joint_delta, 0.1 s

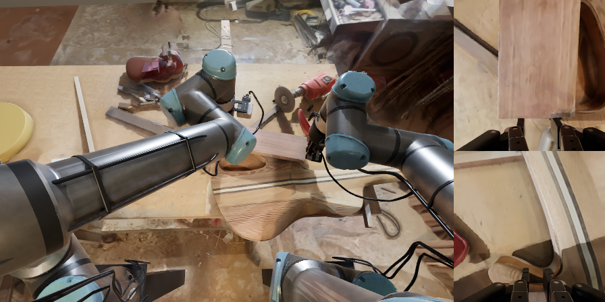R joints 76 -97 131 -125 -92 -91, 395 -279 98, -1 -3 -100, -97 23 0, 20. L joints 44 -74 107 -124 -90 -126, 473 3 87, 0 -1 -100, -98 18 0, 35. Camera 77 1 757, 45 -2 -90, -1 -100 1

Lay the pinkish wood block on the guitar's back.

R493481517502505468499 L481474534486498457500
